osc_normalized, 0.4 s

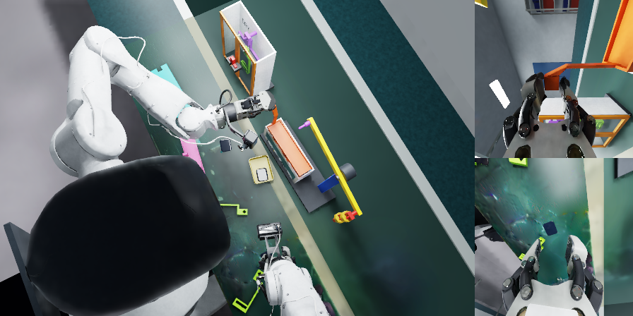R 270 -162 107, 9 24 -97, 95 -32 0, 50. L 461 248 220, 98 -20 1, 1 0 -100, 28. Camera 187 -75 1213, 10 21 -97, 90 -45 0

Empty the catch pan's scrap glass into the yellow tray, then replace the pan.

[0.000, 0.000, 0.000, 0.000, 0.000, 0.000, 0.18, 0.013, -0.001, -0.005, 0.000, 0.000, 0.000, 1.00]
